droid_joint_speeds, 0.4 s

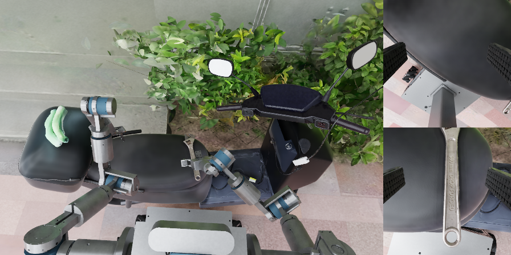R joints 139 -92 -137 -84 22 93 39, 470 -7 776, 44 19 -88, 24 -97 -9, 92. L joints -131 -107 92 -100 18 141 -40, 460 369 915, 1 0 -100, 66 -75 0, 92. Camera 18 3 1984, 47 1 -89, 5 -100 2

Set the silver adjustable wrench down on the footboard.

[0.01, 0.00, -0.02, 0.16, -0.01, -0.19, -0.03, 0.30, 0.00, 0.00, 0.00, 0.00, 0.00, 0.00, 0.00, 0.01]
